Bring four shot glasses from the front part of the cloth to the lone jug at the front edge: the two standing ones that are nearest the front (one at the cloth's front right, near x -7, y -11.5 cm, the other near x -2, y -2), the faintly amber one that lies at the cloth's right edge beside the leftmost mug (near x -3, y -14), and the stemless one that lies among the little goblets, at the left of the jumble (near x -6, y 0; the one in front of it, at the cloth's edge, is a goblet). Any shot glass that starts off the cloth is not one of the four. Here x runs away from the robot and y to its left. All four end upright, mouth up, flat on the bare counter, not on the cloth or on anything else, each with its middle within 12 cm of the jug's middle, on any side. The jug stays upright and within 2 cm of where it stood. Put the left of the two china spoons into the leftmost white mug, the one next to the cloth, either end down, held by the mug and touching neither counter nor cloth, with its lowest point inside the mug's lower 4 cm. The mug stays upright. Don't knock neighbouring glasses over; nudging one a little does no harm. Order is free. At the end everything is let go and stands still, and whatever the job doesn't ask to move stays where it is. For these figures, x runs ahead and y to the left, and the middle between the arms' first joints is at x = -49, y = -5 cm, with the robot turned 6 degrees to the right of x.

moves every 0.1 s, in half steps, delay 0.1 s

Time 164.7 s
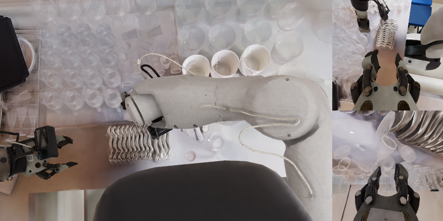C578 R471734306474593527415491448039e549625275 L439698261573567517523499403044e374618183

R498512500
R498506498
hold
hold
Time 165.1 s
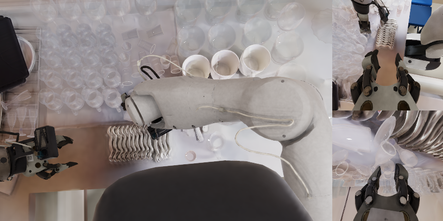C578 R470737306474593526415491447039e548627275 L439698261573567517523499403044e374618183

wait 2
R500502500
R500504500
R500502500500500500484
R500500500500500500484
R500500500500500500488
R500500500500500500488
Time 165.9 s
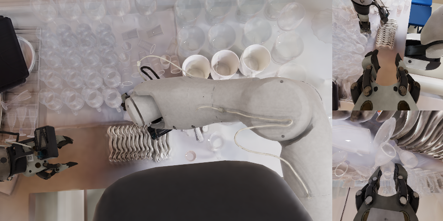C578 R470737306474593526415491447035e548626275 L439698261573567517523499403044e374618183

R500500500500500500488
R498486500
R498472498
R500446496
R504430494
R504450500
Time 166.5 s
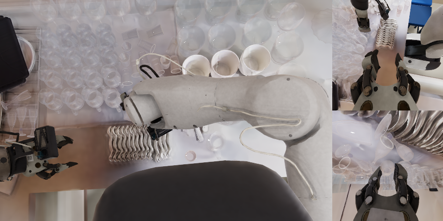C578 R470730305474593526415492447035e549623275 L439698261573567517523499403044e374618183

R502480502
hold
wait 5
R502478496489512507490
R504456494477522516490
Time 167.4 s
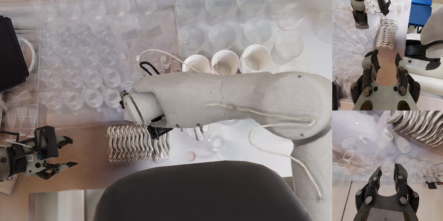C578 R471726304474593525415490449035e552619275 L439698261573567517523499403044e374618183

R513432493468530526490
R523420488464534530490
R535416480462536529490
R546416477462538527490
